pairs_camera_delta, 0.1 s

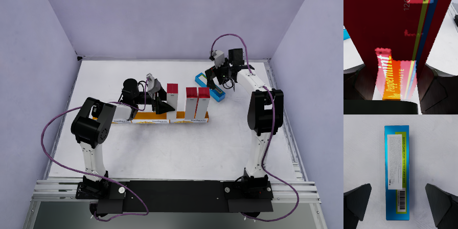R 222 -180 1092, -44 -13 89, 78 -54 31, 91. L 3 -49 945, 100 2 2, 0 82 -58, 52. Camera 960, -1 -49 -87

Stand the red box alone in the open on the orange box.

R: position x=+0 y=+0 z=+0 grip=-1 | L: position x=+19 y=-4 z=+4 rotation rx=+5.9 ry=+1.5 rz=-1.5 grip=-7
